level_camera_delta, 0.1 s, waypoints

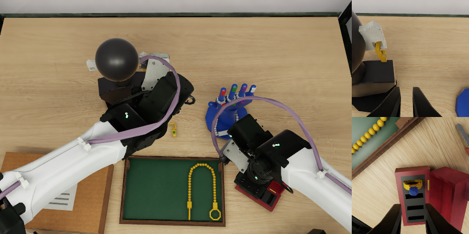R 191 790 180, 2 100 3, 62 -4 78, 24. L -37 667 380, 2 58 81, 100 -2 -1, 14. Camera 871, 1 92 40, 100 -1 0

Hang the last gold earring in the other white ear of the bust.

R500500501501499500499 L506553480467498500510
